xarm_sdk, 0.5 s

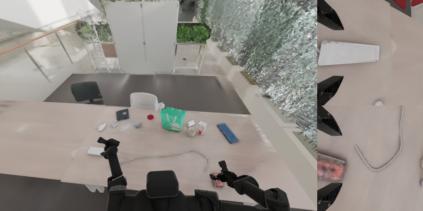R 282 -495 94, 43 15 -89, 31 -95 -1, 108. L 476 600 96, 7 68 -73, 99 -10 0, 108. Camera -51 0 1299, 70 2 -71, 3 -100 -1
right.set_servo_cartesian([282.1, -494.9, 94.4, -179.4, -26.8, 18.0])
right.set_gripper_position(850)
left.set_servo_cartesian([476.3, 599.8, 96.2, 180.0, -42.9, 84.1])
left.set_gripper_position(850)

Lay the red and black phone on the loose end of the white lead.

right.set_servo_cartesian([202.9, -528.5, 91.8, -179.7, -25.1, -0.8])
right.set_gripper_position(848)
left.set_servo_cartesian([476.6, 599.0, 96.5, 180.0, -42.8, 84.1])
